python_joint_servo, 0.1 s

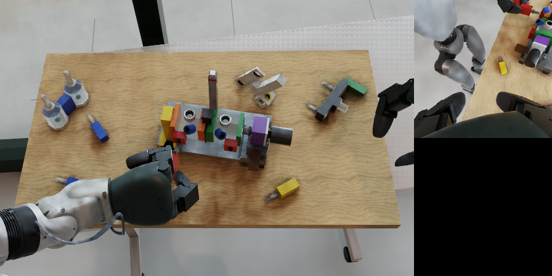R joints -32 -66 -1 0 -2 15 62, 278 -220 248, -34 59 -74, 92 36 -13, 39, tips -27 53 125, -25 99 122, -53 37 50. L joints -67 73 -103 -19 76 21 42, 276 81 155, 68 -21 -70, -28 -96 2, 13, tips 16 71 117, 19 91 115, 49 35 46. Camera 1 3 803, 46 3 -89, 1 -100 -3
right.servo_j([-0.550, -1.159, -0.017, -0.006, -0.032, 0.269, 1.084])
right.gripper.move(0.039)
right.move_thumb(-0.027, 0.053, 0.125)
right.move_index(-0.025, 0.099, 0.122)
right.move_middle(-0.053, 0.037, 0.050)
left.servo_j([-1.170, 1.282, -1.796, -0.334, 1.332, 0.374, 0.737])
left.gripper.move(0.013)
left.move_thumb(0.016, 0.071, 0.117)
left.move_index(0.019, 0.091, 0.115)
left.move_middle(0.049, 0.035, 0.046)

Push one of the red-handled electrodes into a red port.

right.gripper.move(0.045)
right.move_thumb(-0.027, 0.054, 0.125)
right.move_index(-0.025, 0.098, 0.122)
left.servo_j([-1.176, 1.269, -1.789, -0.314, 1.319, 0.364, 0.746])
left.gripper.move(0.000)
left.move_index(0.019, 0.092, 0.115)
